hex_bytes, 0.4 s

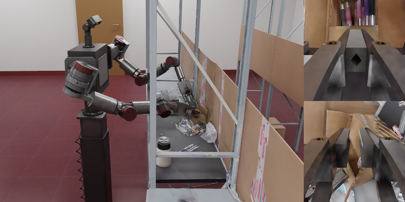R 297 774 1864, 72 44 54, -33 90 -30, 11. L 284 776 1988, 32 82 -48, -94 25 -21, 0. Camera 855, 0 34 94, 100 0 0

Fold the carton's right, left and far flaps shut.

7FD8017FC800800800D7A8517CE77287877D83FFFF
